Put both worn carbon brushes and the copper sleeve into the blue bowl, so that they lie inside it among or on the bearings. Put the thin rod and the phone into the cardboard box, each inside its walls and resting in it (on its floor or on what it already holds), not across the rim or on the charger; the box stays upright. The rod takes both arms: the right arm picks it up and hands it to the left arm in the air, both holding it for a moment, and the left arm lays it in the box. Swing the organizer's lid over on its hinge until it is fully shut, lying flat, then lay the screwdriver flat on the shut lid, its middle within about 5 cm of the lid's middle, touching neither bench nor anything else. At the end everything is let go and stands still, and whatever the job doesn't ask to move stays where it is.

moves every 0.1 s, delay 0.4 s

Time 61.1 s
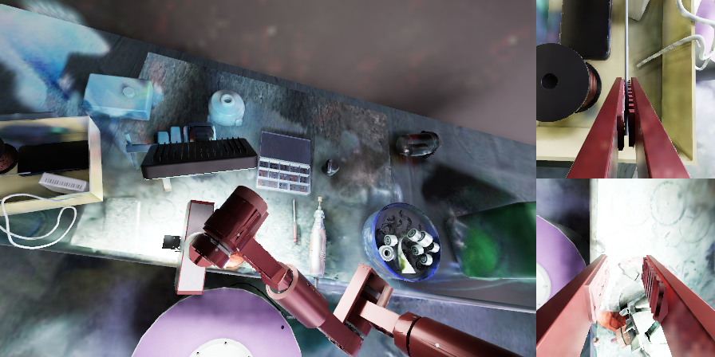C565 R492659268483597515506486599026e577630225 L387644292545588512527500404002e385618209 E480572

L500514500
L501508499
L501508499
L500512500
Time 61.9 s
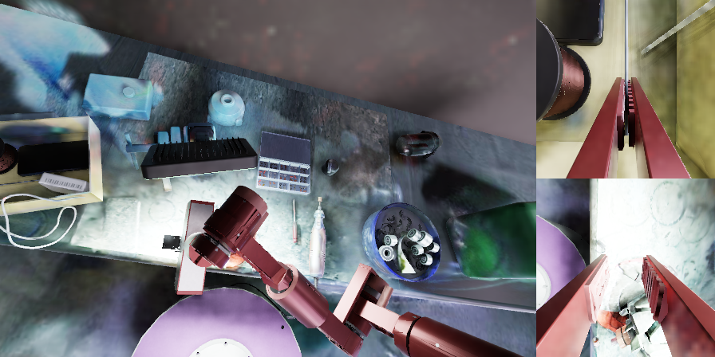C565 R492659268483597515506486599026e577630225 L387655292545588512527500404002e386620206 E480572

hold
hold
hold
L500483500
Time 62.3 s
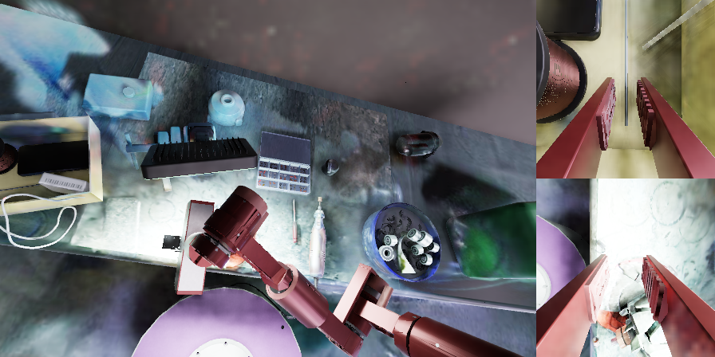C565 R492659268483597515506486599026e577630225 L387657292545588512527500404017e386621205 E480572

L500465500
L500453501
L500447501
L500446501
L499446501e480480518
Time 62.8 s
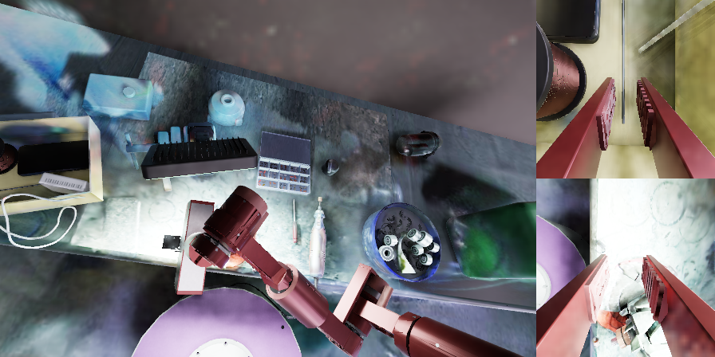C565 R492659268483597515506486599026e577630225 L387653292545589512527499404017e386620206 E480572

L499469501e482486507
L498493501
hold
hold
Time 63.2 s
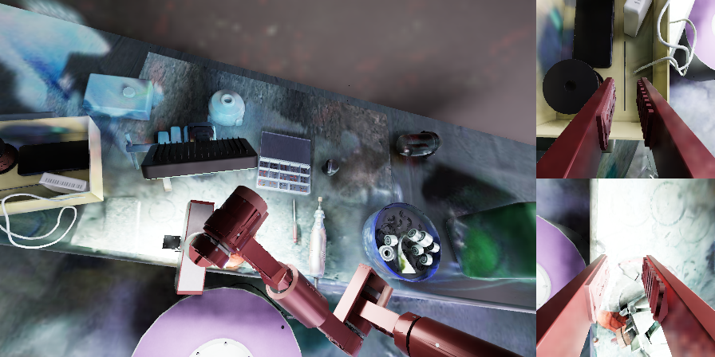C565 R492659268483597515506486599026e577630225 L388630292545588512527499404017e383615214 E480572

hold
R499502499500498499500e498499500
R497506498500493497500e496499501
R495511497499487496500e494498503
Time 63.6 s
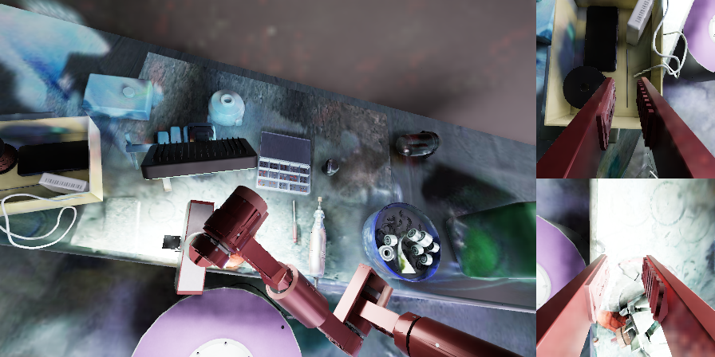C565 R492659268483597515506486599026e577630225 L387624293545589513527500404017e379612216 E480572

R494516495499482494500e493498503
R494520493499478493500e492498503
R493522492498476493500e491497504
R494522492497475493500e490497504
R495521492497475493500e490497504
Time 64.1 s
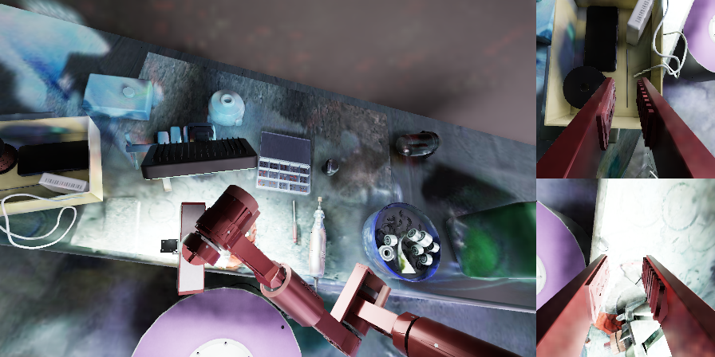C565 R491663267486598511490487599026e575630226 L387624293545589513527500404017e379612216 E480572

R495519493497478494500e491497504
R496516493497481496500e493497503
R498513494498485497500e495498502
R499508497499492498500e497499501
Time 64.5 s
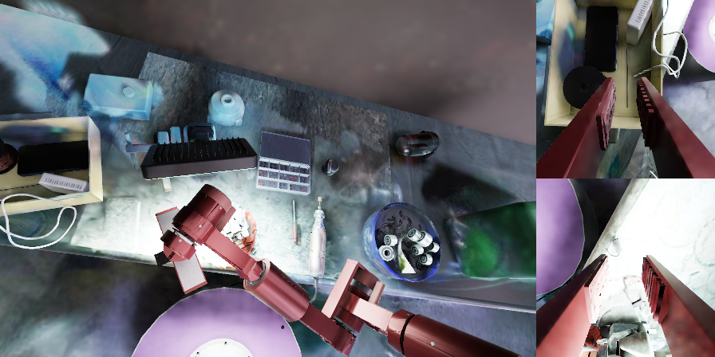C565 R489673264494600504452494588026e571629227 L387624293545589513527500404017e379612216 E480572

R500502499e498499500
hold
hold
hold
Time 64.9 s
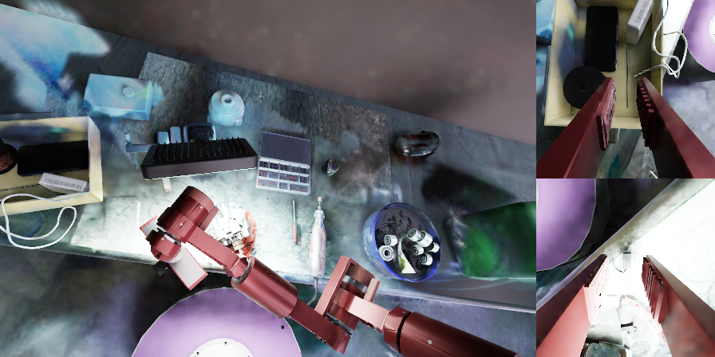C565 R488679261500600500431500573026e569628228 L387624293545589513527500404017e379612216 E480572

hold
R500501500500500500507
R499502500500500500507
R499503500
R500503501
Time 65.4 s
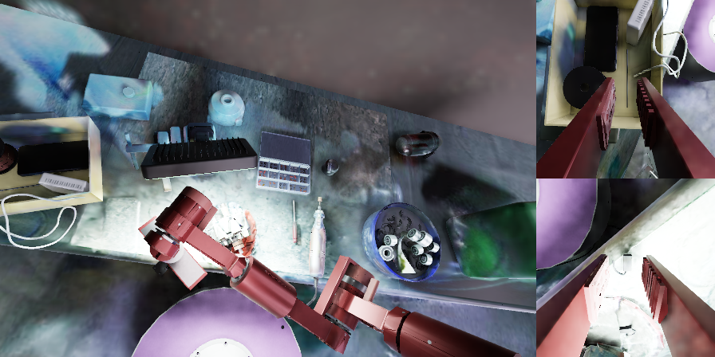C565 R488679261500600499430501572026e568628228 L387624293545589513527500404017e379612216 E480572

R500502501
R500502500
R500503500
R500503501
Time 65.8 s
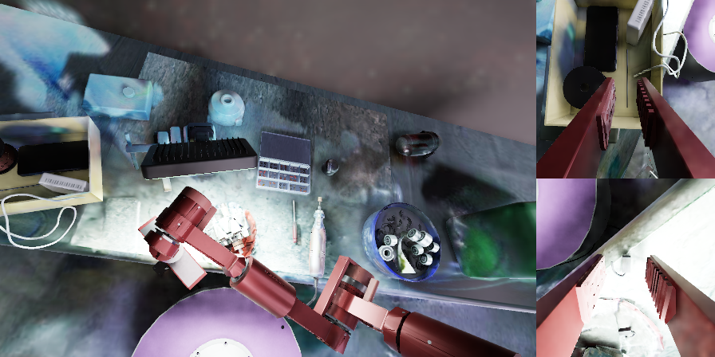C565 R487680261500600499430500572033e568628228 L387624293545589513527500404017e379612216 E480572

R500502501
R500502500
R500502500
R500503500
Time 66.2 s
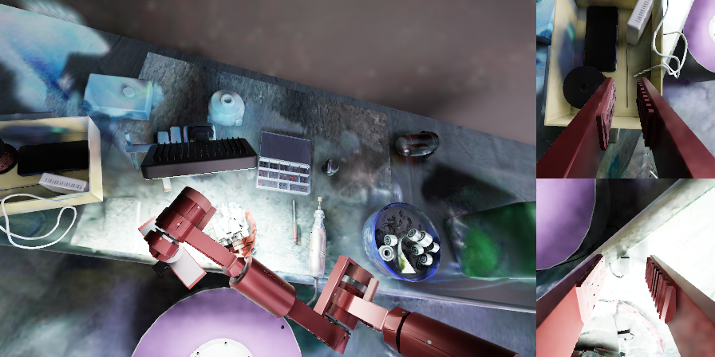C565 R487681261500600499430500572033e568628228 L387624293545589513527500404017e379612216 E480572

R500503500
R500502500e498499495
R500502500e498499495
R500503499
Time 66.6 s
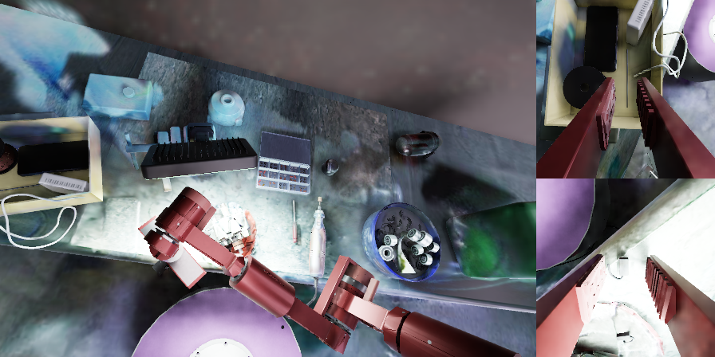C565 R487682261500600499430500572033e568628228 L387624293545589513527500404017e379612216 E480572

R500502500
R500502500
R500502500
R500502500
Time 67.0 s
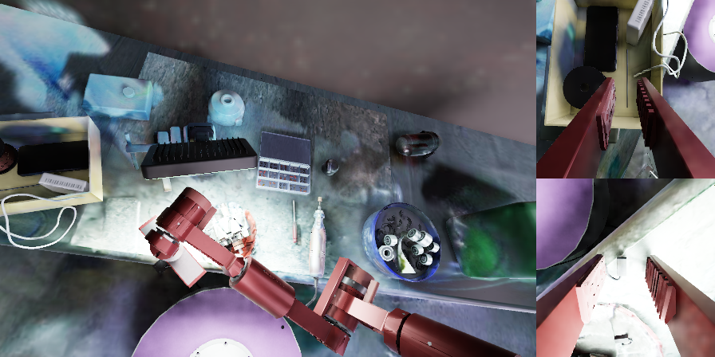C565 R487683262500600500430500571033e568628228 L387624293545589513527500404017e379612216 E480572

R500502500
R500503500
R500500500
R500500500
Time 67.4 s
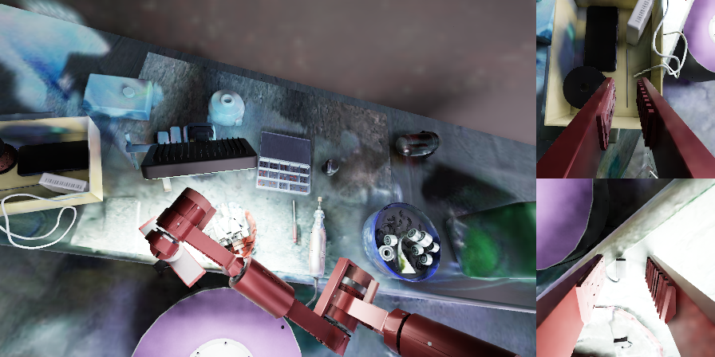C565 R487683262500600500430500571033e568628227 L387624293545589513527500404017e379612216 E480572

R501501500
R501499500
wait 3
R500500500500500500495
R500500500500500500495
R500500500500500500493
R500500500500500500493
R500500500500500500493
